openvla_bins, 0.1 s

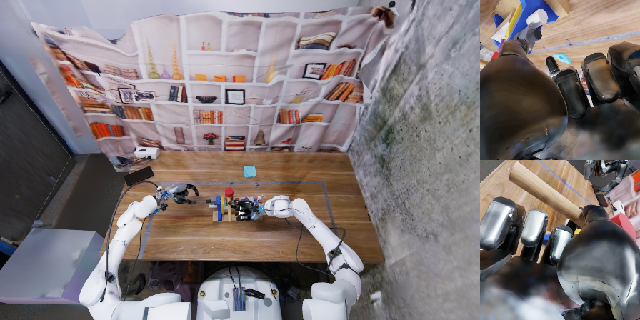R -52 220 1193, -90 -35 27, 2 -65 -76, 16, tips 44 -153 236, 46 -178 234, 36 -146 143, 59 -145 137, 72 -151 119. L -228 198 1235, 66 56 50, 4 -69 72, 31, tips -44 153 224, -44 196 223, -21 159 126, 2 160 127, 18 171 111. Camera 1289, 2 -62 -78

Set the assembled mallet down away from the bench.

129 128 130 128 128 128 0 128 128 128 128 128 128 128 128 128 128 128 128 128 128 128 126 128 130 128 128 124 86 128 128 128 128 128 128 128 128 128 128 128 128 128 128 128
